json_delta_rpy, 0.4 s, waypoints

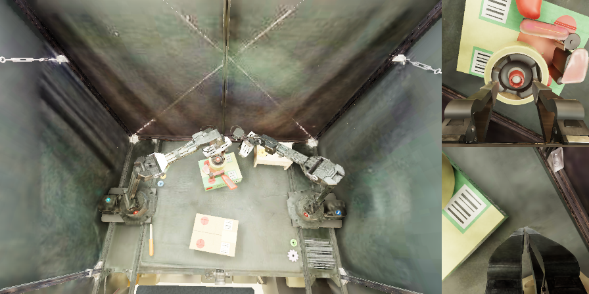R 325 -95 121, 21 45 -87, 89 -45 -1, 0. L 239 27 180, -1 0 -100, -55 83 0, 42. Camera -175 8 1137, 44 0 -90, 2 -100 1

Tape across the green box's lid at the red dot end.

{"right": {"position": {"x": -0.1, "y": 0.1, "z": 0.0}}, "left": {"position": {"x": -0.8, "y": 2.2, "z": -24.5}, "rotation": {"roll": 0.1, "pitch": 0.1, "yaw": 0.1}, "grip": 0.66}}
